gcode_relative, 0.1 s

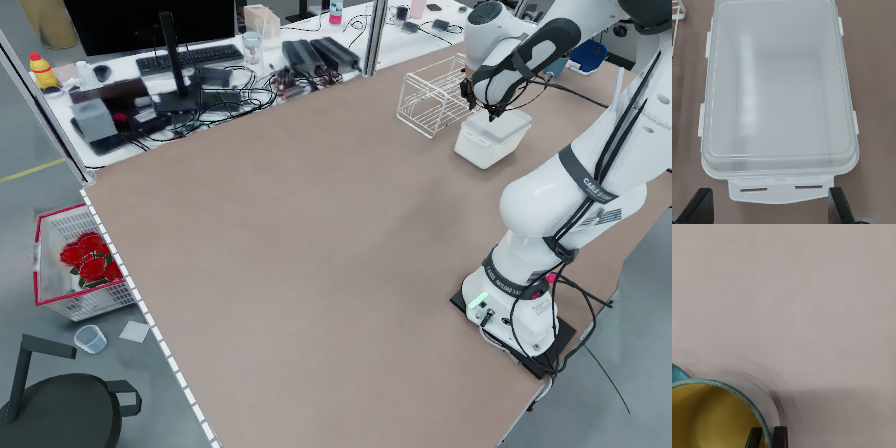R 519 -801 85, 23 1 -97, 1 -100 -1, 9. L 365 166 197, -3 -52 -85, -100 5 0, 69. Camera -51 1148 750, 46 -47 -75, -64 -76 8

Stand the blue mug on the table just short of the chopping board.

T1 G91 G1 X0.1 Y-0.1 Z-1.4 A0.0 B0.0 C0.0 S2.3
T2 G91 G1 X0.0 Y0.0 Z0.0 A0.0 B0.0 C0.0 S69.3
